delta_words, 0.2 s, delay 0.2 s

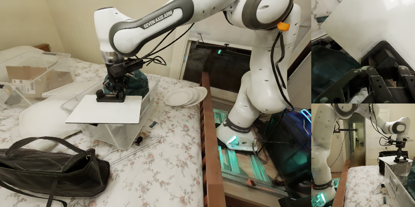R -152 379 513, 5 100 -4, -69 1 -73, 26. Camera 692, 5 64 77, 100 -7 0

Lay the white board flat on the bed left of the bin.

R right 61 up 15 near 35 cw 4 close 26
